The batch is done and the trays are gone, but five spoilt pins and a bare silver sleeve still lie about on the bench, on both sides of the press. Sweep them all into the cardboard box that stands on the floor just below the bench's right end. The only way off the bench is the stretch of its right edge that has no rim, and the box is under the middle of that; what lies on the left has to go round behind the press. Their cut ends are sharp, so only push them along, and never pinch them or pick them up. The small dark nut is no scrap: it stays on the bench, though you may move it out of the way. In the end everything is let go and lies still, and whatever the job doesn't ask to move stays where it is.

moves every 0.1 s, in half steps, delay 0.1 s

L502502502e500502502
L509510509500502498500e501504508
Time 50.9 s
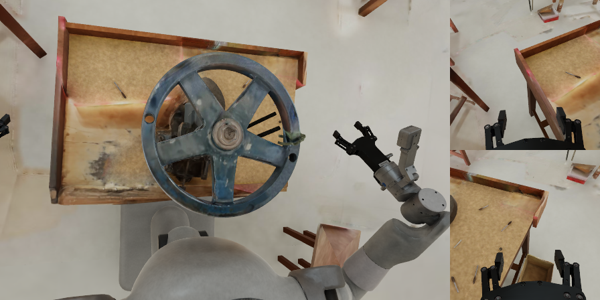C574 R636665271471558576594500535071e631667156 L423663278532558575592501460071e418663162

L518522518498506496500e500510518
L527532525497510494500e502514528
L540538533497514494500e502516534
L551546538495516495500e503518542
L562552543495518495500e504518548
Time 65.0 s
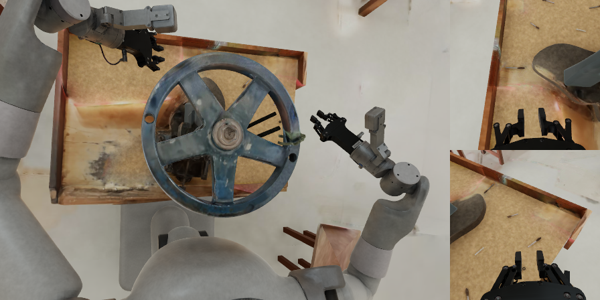C574 R614672282450556566581503559021e639660162 L508676318565575506509500400020e434637243

R405522528502466498500e514500561
R408524524501464496500e514496561
R411528515501464494500e514492561
R419530510501466492500e513486559
R428534503498466488500e513482557
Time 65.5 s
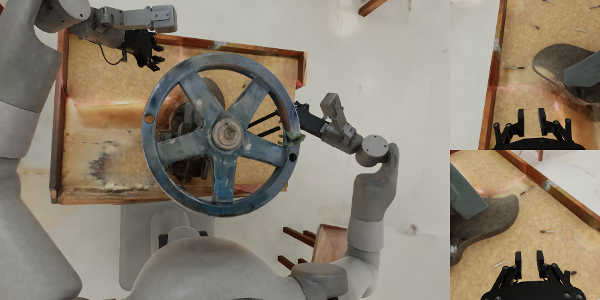C574 R590681286433558547558501581021e642659177 L508676318565575506509500400020e434637243

R441538497498466486500e513478555
R453538494500468486500e512474551
R466542488498472484500e512472545
R478544485498474482500e511470541
R492544485498476482500e511470537
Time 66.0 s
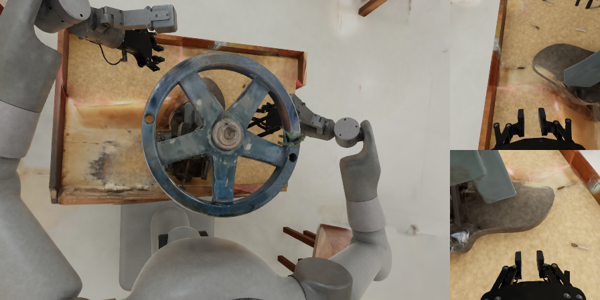C574 R576694283431567525533498594021e645654189 L508676318565575506509500400020e434637243

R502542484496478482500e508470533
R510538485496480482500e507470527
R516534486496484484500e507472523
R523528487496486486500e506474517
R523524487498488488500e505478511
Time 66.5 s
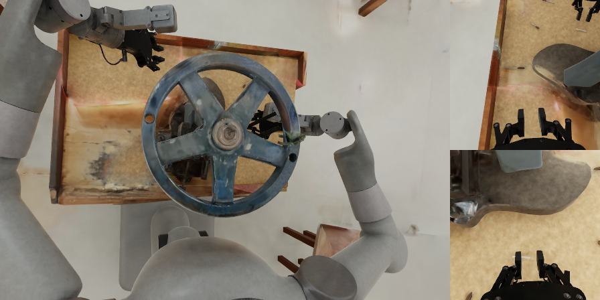C574 R577705278438578510515500599021e647647196 L508676318565575506509500400020e434637243

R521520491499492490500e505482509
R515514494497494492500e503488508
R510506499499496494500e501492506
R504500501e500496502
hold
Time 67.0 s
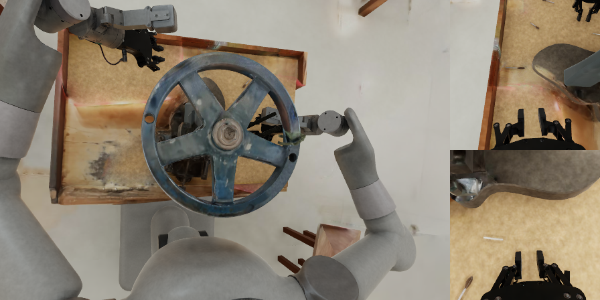C574 R581710275443582505509501600021e648643198 L508676318565575506509500400020e434637243

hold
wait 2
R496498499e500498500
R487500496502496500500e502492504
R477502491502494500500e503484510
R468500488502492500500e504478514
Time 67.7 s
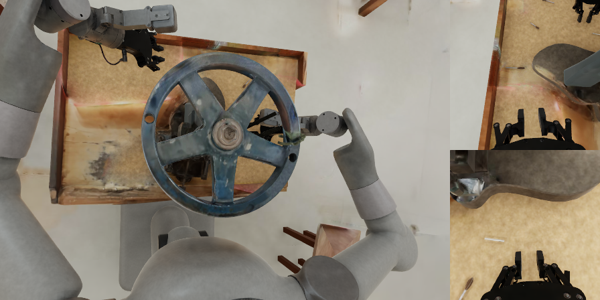C574 R579710275443582504507500600021e648642199 L508676318565575506509500400020e434637243

R464498482502490500500e504474516
R465498478502490502500e504470516
R469500476502490502500e506466513
R475502475502492500500e505464511
R479502474e505466509
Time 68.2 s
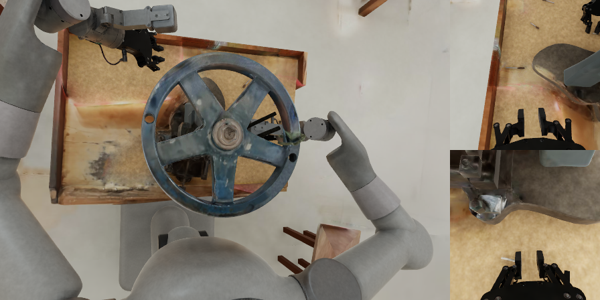C574 R570712268442581500499499600021e650635202 L508676318565575506509500400020e434637243

R485502476500498500500e505470505
R491500477e502474504
R494500485498498500500e502480502
R497498492e500488502
Re500494500
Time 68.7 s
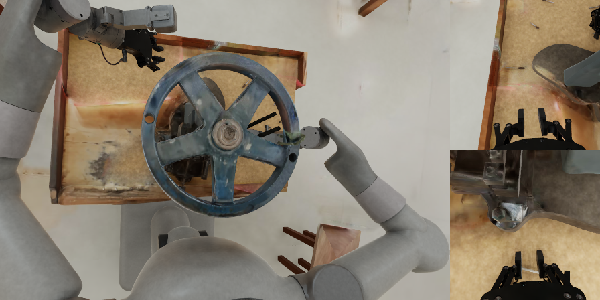C574 R567713262442581498497501600021e650629203 L508676318565575506509500400020e434637243

hold
hold
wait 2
R498504498500500500490
R500508500500500500490
R500510498500500500494
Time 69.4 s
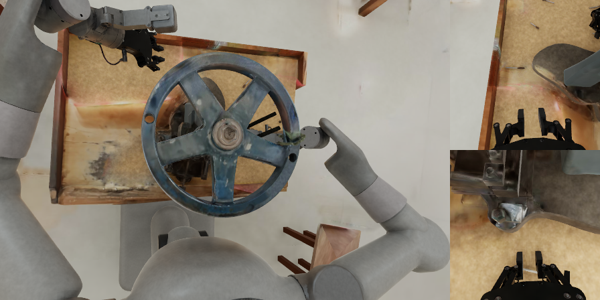C574 R567713262442581498497500600015e650628203 L508676318565575506509500400020e434637243

R502512498
R502510498
R502510500
R500510500
R500512498
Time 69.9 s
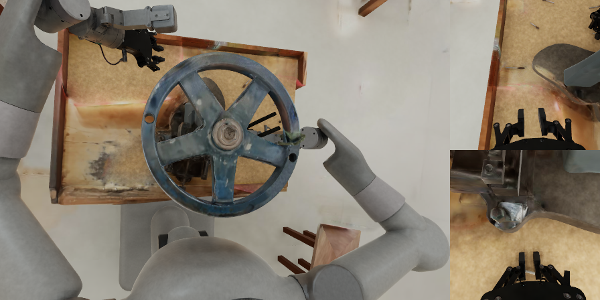C574 R567715262442581498497500600011e650629204 L508676318565575506509500400020e434637243

R502512498
R502512500
R502512500
R500500500
R500500500500500500500
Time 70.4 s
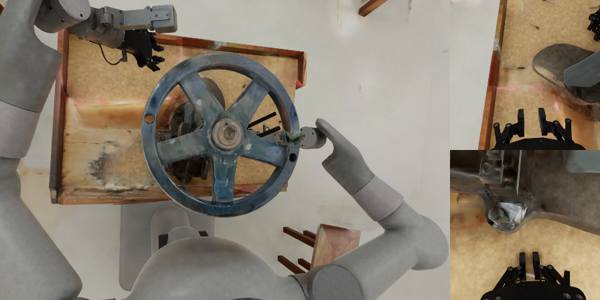C574 R567715262441581498497500600010e650629204 L508676318565575506509500400020e434637243

hold
hold
R502504500
R502506500
R502504500
R502504500
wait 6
R504500498
R507496495498502496500
R518498496498496496500
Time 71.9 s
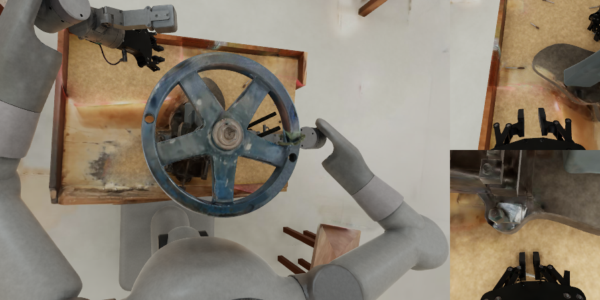C574 R567715262442581498497500600010e650629204 L508676318565575506509500400020e434637243

R526498501500490498500
R531500506502490498500
R531500504502490498500
R529500502501482496500
R529500504501476494500
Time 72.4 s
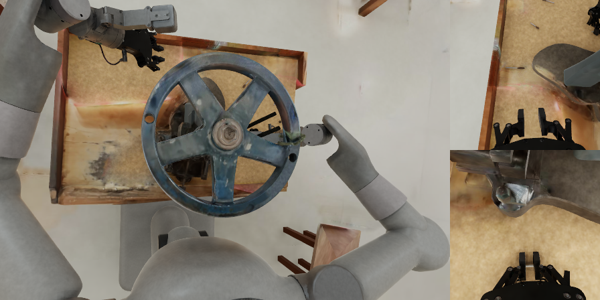C574 R573715262444582492487500599010e650629204 L508676318565575506509500400020e434637243

R527500509501474492500
R527500509503472492500
R526500511503472492500
R526500513503474490500
R526500515505474489500
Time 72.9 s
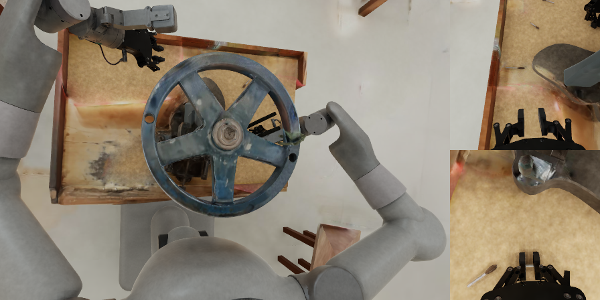C574 R580716263453586481463501593010e648628210 L508676318565575506509500400020e434637243

R526500513507472489500
R524500515507480489500e491478523
R524500517505488491500e492474519
R531498520507492491500
R529498519503506494500
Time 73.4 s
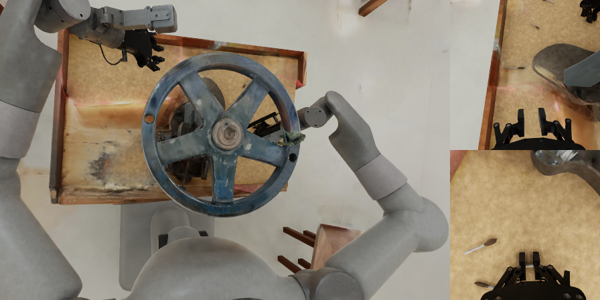C574 R587716266465591477447500584010e646626215 L508676318565575506509500400020e434637243

R524498517500518498500
R526500517500522500500
R526500515500524500500e508484487
R528498513500524502500e508482487
R534498516500522500500
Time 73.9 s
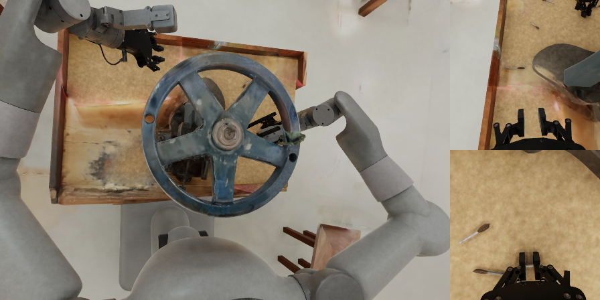C574 R592716270462591483461500592010e647624213 L508676318565575506509500400020e434637243

R532498512498524502500
R530498510499524504500
R531500508499524504500
R531500508501520504500
R531500506501516504500
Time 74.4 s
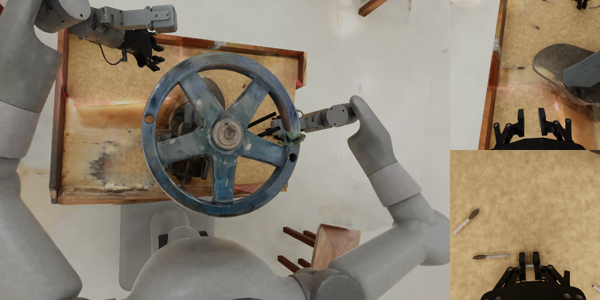C574 R600716273457590491480501598010e649623208 L508676318565575506509500400020e434637243

R529500504500516502500
R529500504500516502500
R529500502498512502500
R531500502500510502500e503490494
R531500502500510500500
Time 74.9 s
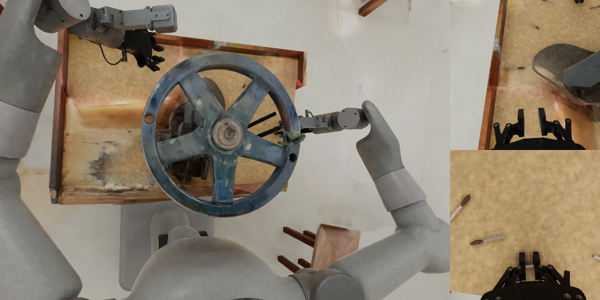C574 R607716274454589496492500600010e651623204 L508676318565575506509500400020e434637243

R537498503500512498500
R534500502500512500500
R532500500500510502500
R530500500500510502500
R530500498500510500500
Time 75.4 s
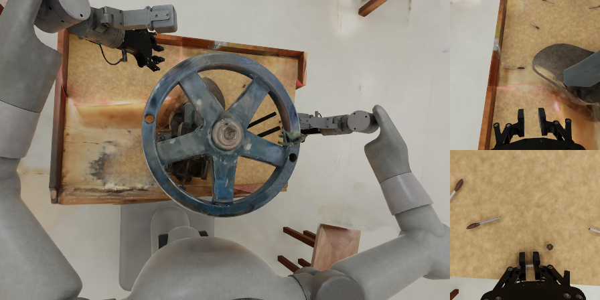C574 R614715275454589501502500600010e651621202 L508676318565575506509500400020e434637243

R528500498500510500500
R530500498500506502500
R530500498
R530502496
R526502497
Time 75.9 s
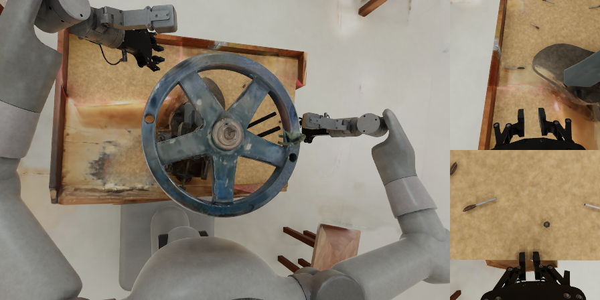C574 R622715274453588503506500600010e652621200 L508676318565575506509500400020e434637243

R524500495
R514500496
R510462499
R508424497
R505442507
